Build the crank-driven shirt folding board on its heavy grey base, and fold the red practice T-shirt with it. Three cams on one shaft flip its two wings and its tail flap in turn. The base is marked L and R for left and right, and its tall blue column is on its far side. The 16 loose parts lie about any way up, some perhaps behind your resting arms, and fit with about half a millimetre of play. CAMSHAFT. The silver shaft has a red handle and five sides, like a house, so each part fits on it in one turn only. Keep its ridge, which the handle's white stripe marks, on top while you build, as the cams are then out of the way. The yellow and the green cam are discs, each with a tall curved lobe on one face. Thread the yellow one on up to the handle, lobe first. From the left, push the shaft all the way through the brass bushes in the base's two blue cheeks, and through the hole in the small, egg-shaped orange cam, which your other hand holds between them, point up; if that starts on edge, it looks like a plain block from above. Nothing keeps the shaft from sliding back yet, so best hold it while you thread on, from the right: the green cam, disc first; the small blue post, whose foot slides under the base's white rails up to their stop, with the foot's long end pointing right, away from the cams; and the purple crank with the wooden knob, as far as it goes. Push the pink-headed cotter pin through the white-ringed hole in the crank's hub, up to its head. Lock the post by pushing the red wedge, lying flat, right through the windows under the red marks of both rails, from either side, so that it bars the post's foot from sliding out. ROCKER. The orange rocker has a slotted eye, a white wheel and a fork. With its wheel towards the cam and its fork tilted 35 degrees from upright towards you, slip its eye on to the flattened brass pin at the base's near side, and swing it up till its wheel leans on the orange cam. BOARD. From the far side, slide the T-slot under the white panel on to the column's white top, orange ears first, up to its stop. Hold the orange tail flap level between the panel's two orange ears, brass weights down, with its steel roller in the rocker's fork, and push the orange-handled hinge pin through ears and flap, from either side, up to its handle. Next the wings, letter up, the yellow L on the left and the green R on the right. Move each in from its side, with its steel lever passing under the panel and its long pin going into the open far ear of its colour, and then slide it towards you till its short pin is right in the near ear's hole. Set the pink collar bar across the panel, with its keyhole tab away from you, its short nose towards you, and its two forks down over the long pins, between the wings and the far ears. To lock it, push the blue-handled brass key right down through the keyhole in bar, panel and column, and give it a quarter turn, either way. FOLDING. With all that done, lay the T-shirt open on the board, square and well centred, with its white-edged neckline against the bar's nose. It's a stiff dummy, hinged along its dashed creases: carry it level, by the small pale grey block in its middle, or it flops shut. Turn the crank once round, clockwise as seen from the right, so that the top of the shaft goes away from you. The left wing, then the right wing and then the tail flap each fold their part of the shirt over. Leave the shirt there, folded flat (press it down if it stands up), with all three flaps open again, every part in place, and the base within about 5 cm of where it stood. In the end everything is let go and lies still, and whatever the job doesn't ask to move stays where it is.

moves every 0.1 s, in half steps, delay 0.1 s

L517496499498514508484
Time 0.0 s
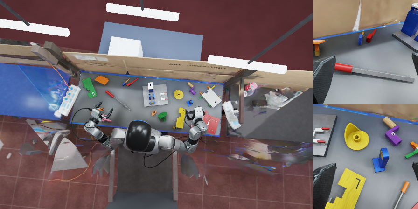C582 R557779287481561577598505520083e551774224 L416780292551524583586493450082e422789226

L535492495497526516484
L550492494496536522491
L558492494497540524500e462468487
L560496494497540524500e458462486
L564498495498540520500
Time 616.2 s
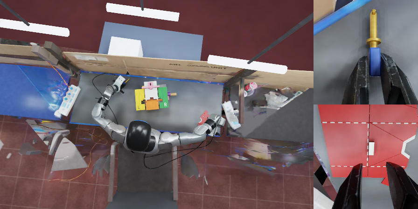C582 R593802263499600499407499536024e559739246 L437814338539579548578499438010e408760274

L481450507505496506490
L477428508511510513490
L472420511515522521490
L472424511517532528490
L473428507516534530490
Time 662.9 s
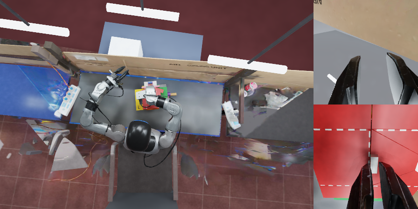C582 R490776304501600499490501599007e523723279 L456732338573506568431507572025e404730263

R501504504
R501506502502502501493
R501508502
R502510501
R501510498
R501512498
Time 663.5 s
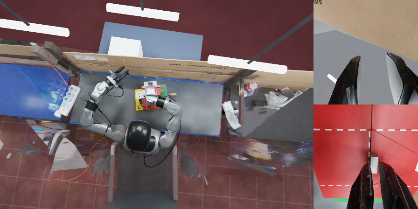C582 R490777304500600500490500600007e523724279 L456732338573506568431507572025e404730263

R501512498
R501512498
R499512498
R499512498
R499512498501500498493
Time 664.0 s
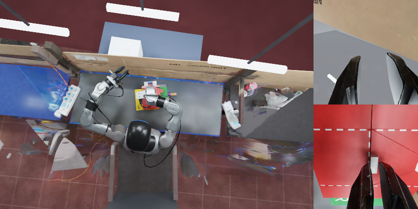C582 R489779304500600500490500600007e523725279 L456732338573506568431507572025e404730263

R501510498
R501508496
R501506496
R501506496
R501506496
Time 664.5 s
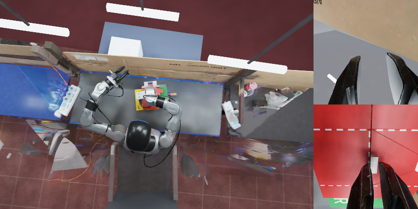C582 R489780304501600501490499600007e522725280 L456732338573506568431507572025e404730263

R501506496
R501504496
R501504496
R501504496
R501504498
R501504498
R501504498
R501504498
R501504498
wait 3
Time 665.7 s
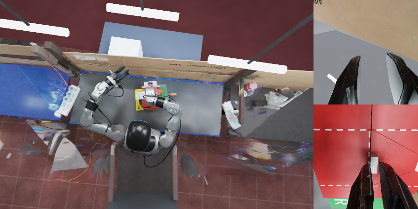C582 R489780304501600500490500600008e522726280 L456732338573506568431507572025e404730263

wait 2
R502500501
R502506501
R501512502
R501510502
R501508504
R500506506
R502506507
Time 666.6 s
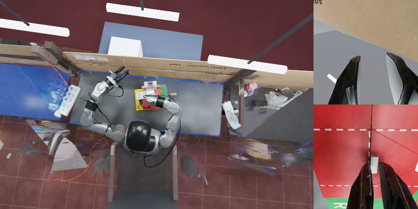C582 R489782304501600499491501600008e522727280 L456732338573506568431507572025e404730263

R502504509
R504504509
R504502507
R503502505
R503502505
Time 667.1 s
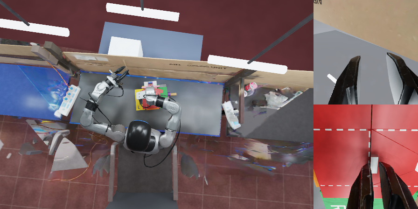C582 R489783305500600500491500600008e522728280 L456732338573506568431507572025e404730263

R503500505
R503500503
R503500503
R503500503
R503500503
R503500503
R503500503
R503500503
R503500503
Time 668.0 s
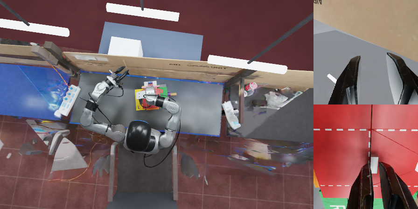C582 R489783305501600500491500600008e522728280 L456732338573506568431507572025e404730263

hold
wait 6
R499498502
R498498501500500500517
R498500499500500500517
R496486499500498500513
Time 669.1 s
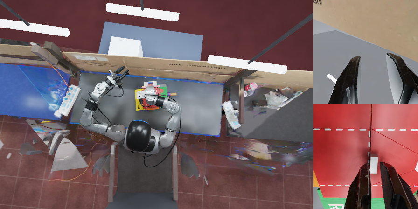C582 R490783306501600501491499600021e522727280 L456732338573506568431507572025e404730263

R495470496
R495452496
R497442497
R505448512501500517517
R513456527503500534517
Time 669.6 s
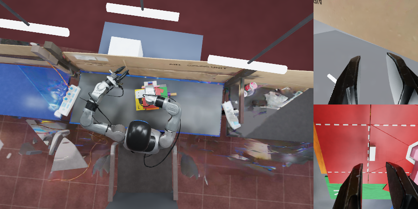C582 R490773306500600502490498600030e524723278 L456732338573506568431507572025e404730263

R521466535504498545509
R521470535506494545500
R534478535510490545500
R544482536514488544500
R554494530520484539500
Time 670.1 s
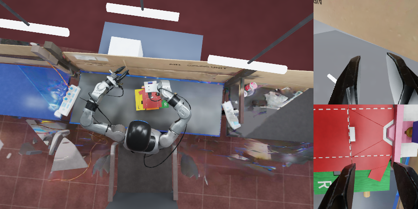C582 R501769314469595506494492599039e538727273 L456732338573506568431507572025e404730263

R553502526524482534500
R541500518522484525500
R541504516526486518500
R547514511527486514500
R555522510529488515500
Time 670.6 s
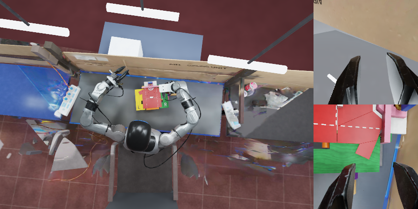C582 R515773318453587516489476597039e549735265 L456732338573506568431507572025e404730263

R554526507530490513500
R551530504532490511500
R550532500533492509500
R543536496533492509500
R538540492533494509500
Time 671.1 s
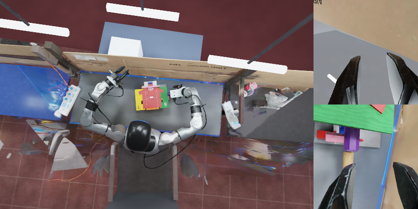C582 R529784317448580530487457589039e555742258 L456732338573506568431507572025e404730263

R532540490530496511500
R520522495524496509500
R506516493519498512500
R498518491515498513500
R495522488513498512500
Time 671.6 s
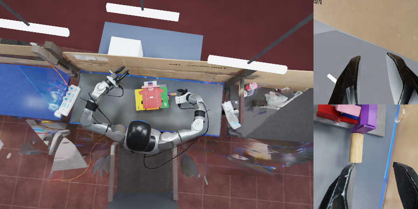C582 R534793314444572540487445582039e557747254 L456732338573506568431507572025e404730263

R498514493514500510500
R495510494512500510500
R495508496507500510500
R495506496507500510500
R495506496506500508500
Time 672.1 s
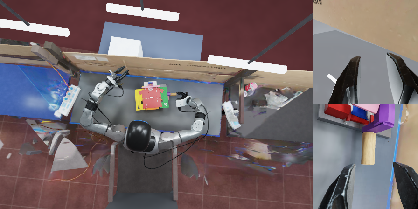C582 R534798312441567544489439579039e557750253 L456732338573506568431507572025e404730263

R497504497506500508500
R497506497506500508500
R496502499506502508500
R496498499505502506500
R496494501503502505500
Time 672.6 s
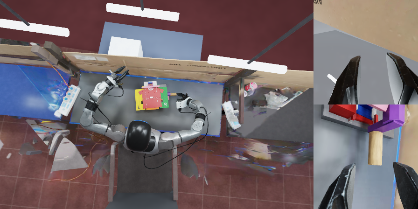C582 R535800311440565546491437577039e557752252 L456732338573506568431507572025e404730263

R496492501
R498492501
R498492501
R497494503
R497494503
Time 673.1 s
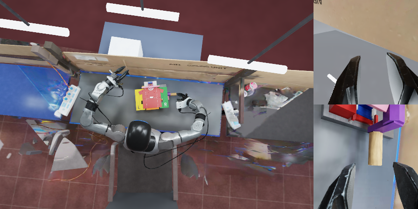C582 R535800311440565546490437577039e557752252 L456732338573506568431507572025e404730263

R498494501
R496492501
R495492503
R495494503
R496494501
R495492503
R495494503
R497494503
R498492501
R496494501
R495492503502500507500
R495492503
R498492501
R495490503503502505500
R495492503
R497492503
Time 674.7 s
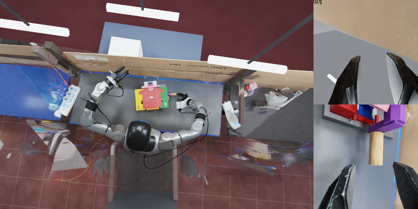C582 R535800311439565546490437577039e557752253 L456732338573506568431507572025e404730263

R498494501
R498494501
R485504510
R476514518
R475518522
R482508518
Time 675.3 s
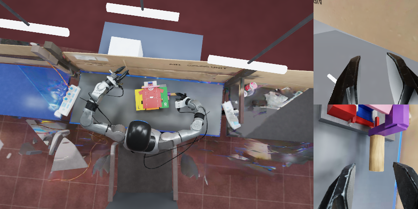C582 R531803313439565546490437577039e556754254 L456732338573506568431507572025e404730263

R489504516
R488504513
R486506513
R488504511
R491502510
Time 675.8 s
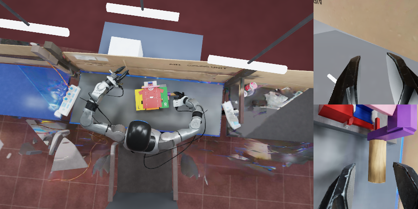C582 R529805315439565546490437577039e555756256 L456732338573506568431507572025e404730263

R489500509
R489502509
R487502511
R489500509501500504460
R494496507501502504460
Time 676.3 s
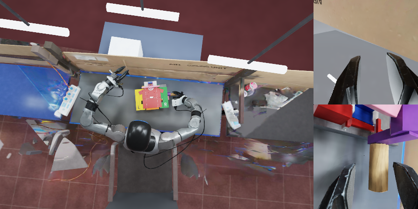C582 R528807316439565546491436577022e554757257 L456732338573506568431507572025e404730263

R495494503501500504475
R496494501501500504482
R496494501501500504482
R496494501501502504482
R496494501
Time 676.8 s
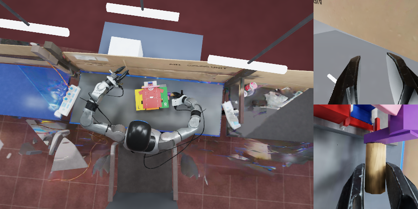C582 R528807316439565546490436576019e553757257 L456732338573506568431507572025e404730263

R495494503
R496496501
R496496501
R496496501
R496496501
R496496501
R496496501
R496496501
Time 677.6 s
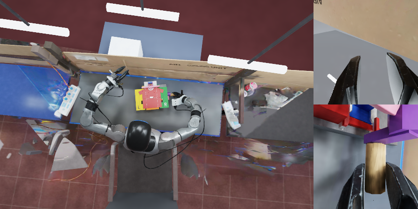C582 R528807317439564547491436577019e554757257 L456732338573506568431507572025e404730263

R496496501
R496496501
R496496501
R498496501
R498496499
R498496499
R498496499
R498496501
R498494501
R498496501
R498496501
R498494501
R498494501
R498496501
R498496501
R498496501
R498496493
R500496485
R498498485
R500496485
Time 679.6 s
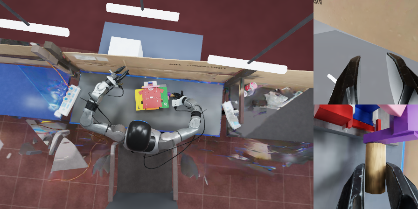C582 R528806315439564547492436577019e555756256 L456732338573506568431507572025e404730263

R499494483
R499494487
R499492487
R498490485
R498492487
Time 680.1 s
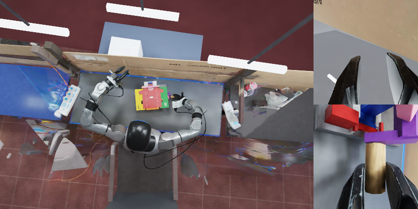C582 R528805312439564547492436576019e556754253 L456732338573506568431507572025e404730263

R497490489
R498486487
R499488489
R498486491
R498484491
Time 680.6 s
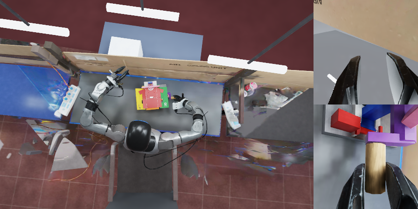C582 R529803310439564547492436576019e558752250 L456732338573506568431507572025e404730263

R496486491
R498484493
R497480495
R497484497
R496480499
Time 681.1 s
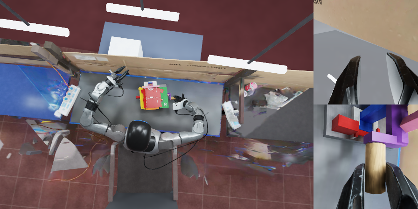C582 R529800309439564547493436576019e558749249 L456732338573506568431507572025e404730263

R498478501
R498480501
R496478505
R496476507
R496478507
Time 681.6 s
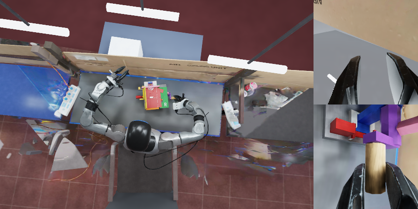C582 R529797309439564547492437577019e558748249 L456732338573506568431507572025e404730263

R495478511
R496476515
R496478513
R495478517
R494478521
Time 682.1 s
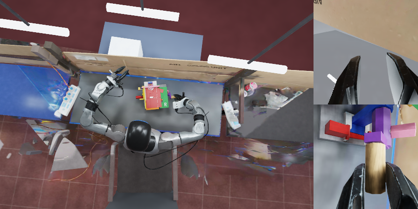C582 R528795310439565546492437577019e558747249 L456732338573506568431507572025e404730263

R497482518
R495486517
R495484524
R496486522
R495490524
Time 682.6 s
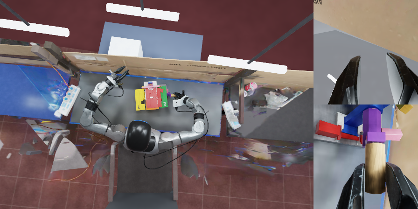C582 R528792314439564547492436577019e558747251 L456732338573506568431507572025e404730263

R495494524
R496496520
R497500518
R495504517
R496504515
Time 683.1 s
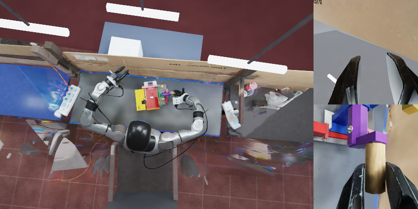C582 R528792318439563548493435576019e557749254 L456732338573506568431507572025e404730263

R496506513
R496508515
R497506512
R495508509
R495510511
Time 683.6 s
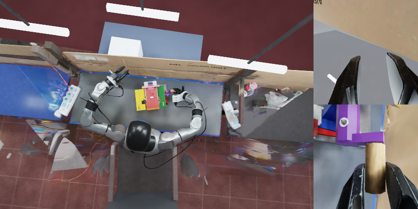C582 R527793321439563548494435576019e555751257 L456732338573506568431507572025e404730263

R496508507
R498512508
R496514507
R498512506
R495514503
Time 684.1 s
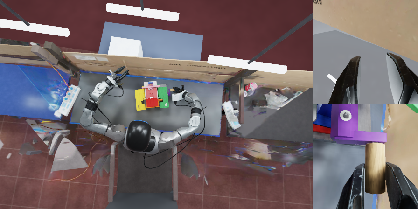C582 R527796323439563548494435576019e553753260 L456732338573506568431507572025e404730263

R498518501
R498516501
R499518498
R497522497
R497520495
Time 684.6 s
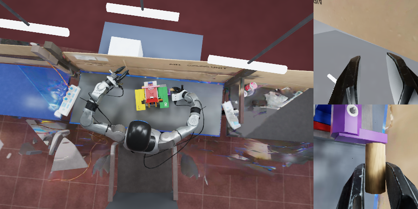C582 R527799324439563548493435576019e552755261 L456732338573506568431507572025e404730263

R498520493
R498520491
R498518491
R499518489
R499514489
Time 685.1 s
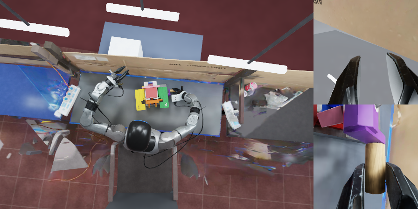C582 R527802323439563548493436577019e551757261 L456732338573506568431507572025e404730263

R498510491
R499508489
R499508487
R499508487
R498506485
